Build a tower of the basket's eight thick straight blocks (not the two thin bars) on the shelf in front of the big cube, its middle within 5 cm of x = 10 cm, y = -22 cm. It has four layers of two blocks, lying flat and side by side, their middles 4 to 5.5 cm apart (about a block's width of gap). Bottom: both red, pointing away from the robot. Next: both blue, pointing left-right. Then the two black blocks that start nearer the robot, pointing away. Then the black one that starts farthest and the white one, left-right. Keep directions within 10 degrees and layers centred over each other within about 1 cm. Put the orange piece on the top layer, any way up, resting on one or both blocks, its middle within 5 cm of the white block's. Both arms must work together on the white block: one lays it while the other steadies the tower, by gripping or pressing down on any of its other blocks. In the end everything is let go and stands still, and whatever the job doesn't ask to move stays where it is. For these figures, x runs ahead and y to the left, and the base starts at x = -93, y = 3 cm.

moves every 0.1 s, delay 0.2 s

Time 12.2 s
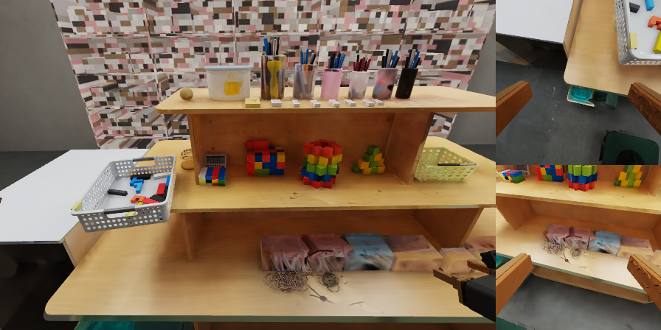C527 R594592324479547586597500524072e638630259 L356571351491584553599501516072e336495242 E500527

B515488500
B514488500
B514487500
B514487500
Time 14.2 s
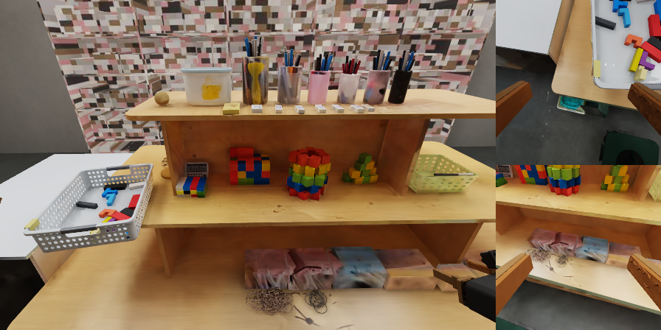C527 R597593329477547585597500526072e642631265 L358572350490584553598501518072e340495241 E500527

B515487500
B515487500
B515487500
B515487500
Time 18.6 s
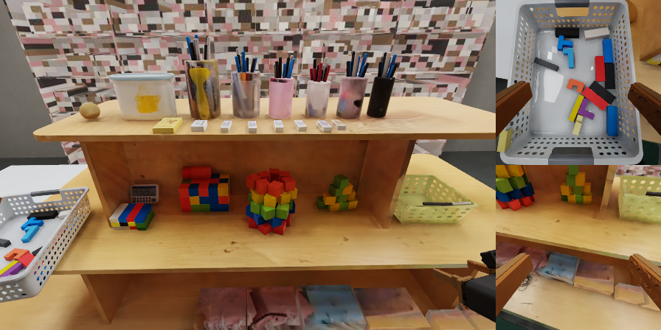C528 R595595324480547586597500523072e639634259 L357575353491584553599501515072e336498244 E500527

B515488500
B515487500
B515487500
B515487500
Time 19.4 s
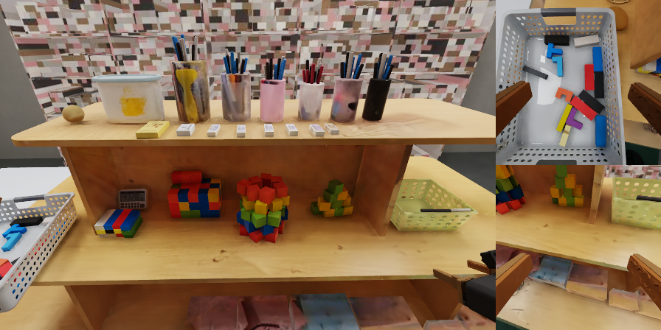C527 R594592327478547586597500524072e639630262 L356571352490584553599501517072e337494243 E500527

hold
hold
hold
hold
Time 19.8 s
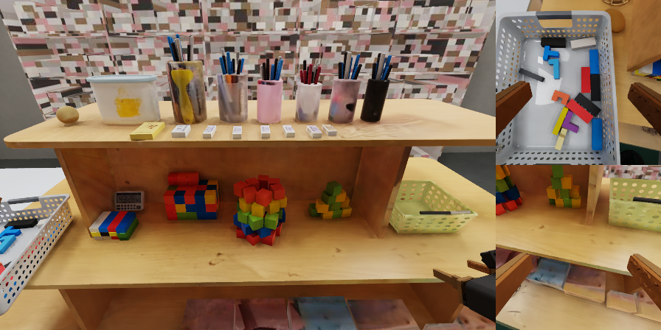C527 R592593328478547586597500525072e637631263 L354572351490584553598501518072e335496242 E500527

L501510503497500497460
L502521506495500494460
L504541513490501489460
L506556518485502484466
L507562520484502483477
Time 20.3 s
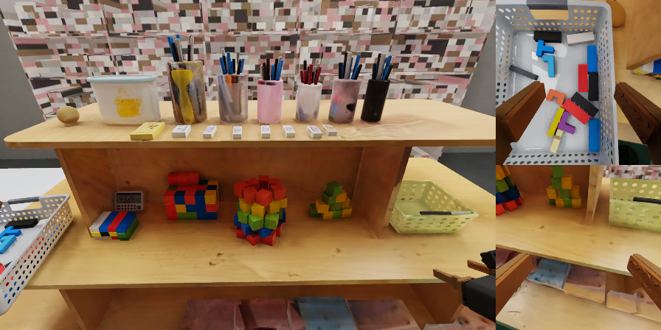C527 R592593328478547586597500525072e637631263 L355581354499589546598493517040e333502250 E500527

L507563519484501484489
L505548513488501489500
L504533507492501493500
L502516503496500496500
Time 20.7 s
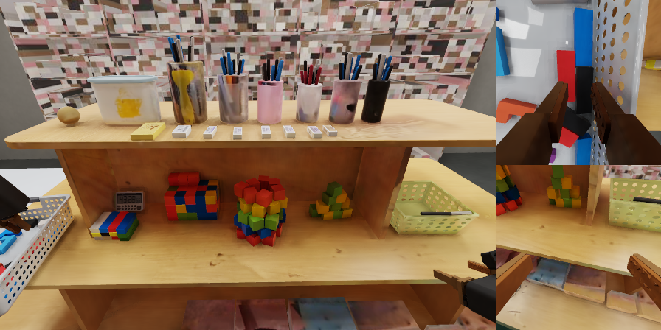C527 R592593327478547586597500525072e637631263 L358602361519594527595476518016e330514268 E500527

L500505501
hold
hold
hold
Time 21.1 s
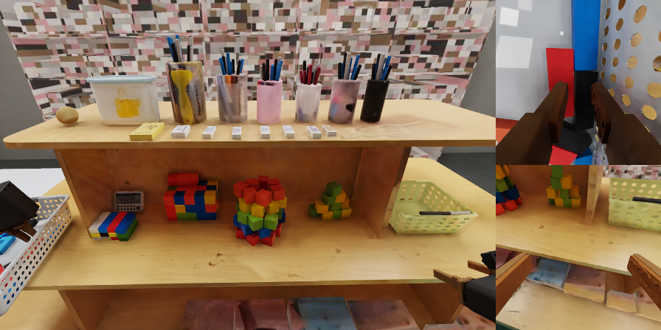C527 R592593327478547586597500525072e637631263 L358608362524595522594472519016e331519274 E500527

L499505500500500501484
L499510501500500501484
L501512501499500500493
L501513501
L500511501
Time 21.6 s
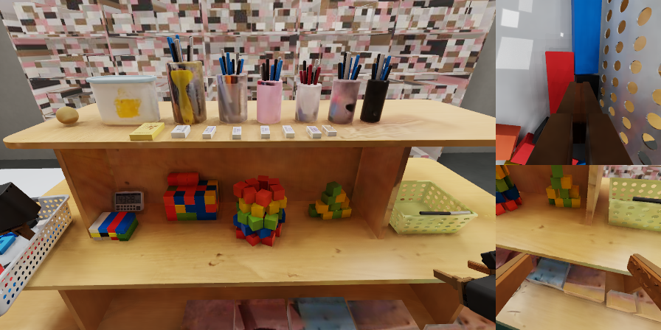C527 R592593327478547586597500525072e637631263 L359611363523595522594473519000e331520274 E500527

L500509499
L500504499
L499501499
L494501500
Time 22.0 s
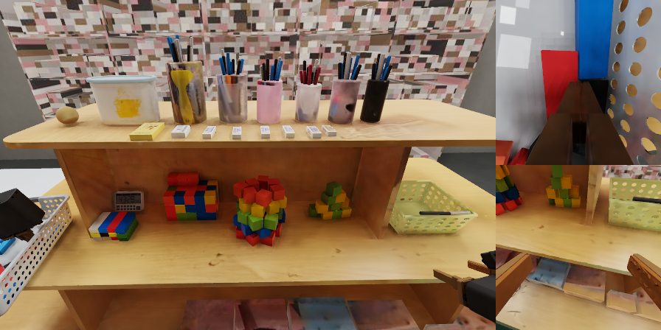C527 R592593327478547586597500525072e637631263 L359614364523595522594473519000e331521276 E500527

L490501500
L485501500
L481500501
L484501501
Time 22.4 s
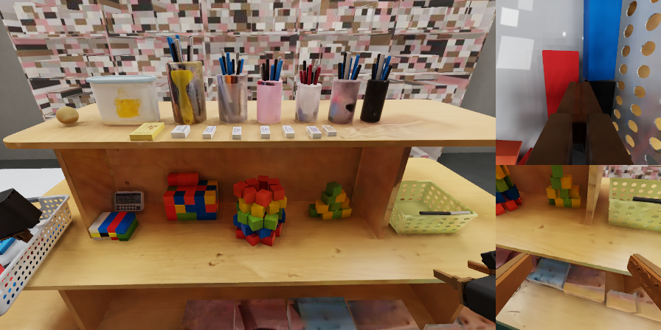C527 R592593327478547586597500525072e637631263 L356614364523595522594472518000e331522275 E500527

L488501500
L493492498502499503500
L497484497503499505500
L497486495504499509536
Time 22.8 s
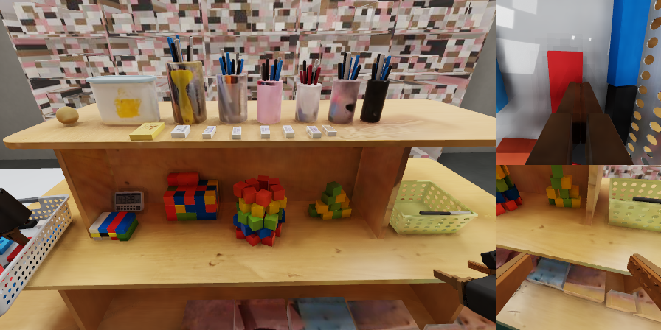C527 R592593327478547586597500525072e637631263 L349614363521595523595475519000e329522273 E500527

L495491494506498513536
L498494495503499508529
L500497498501500502518
L499500500500500500507
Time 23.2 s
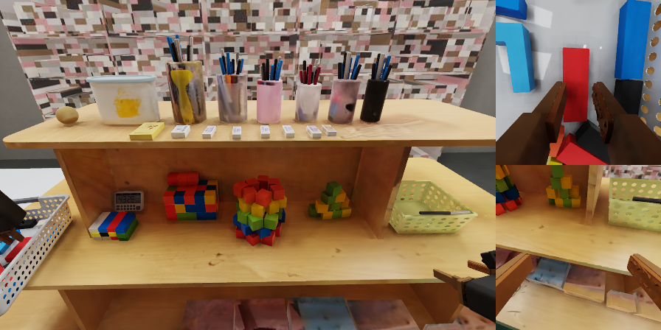C527 R592593328478547586597500525072e637631263 L348609361508595529597486520030e330516269 E500527

hold
hold
hold
hold
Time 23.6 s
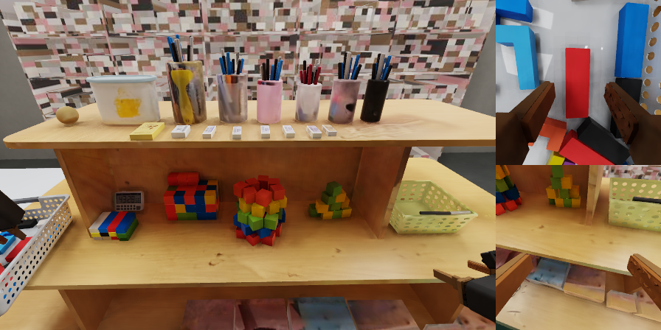C527 R592593327478547586597500525072e637631263 L347609361507595529597486520036e330515269 E500527

L501506500
L502511500
L501513499
L500514499
L500513500
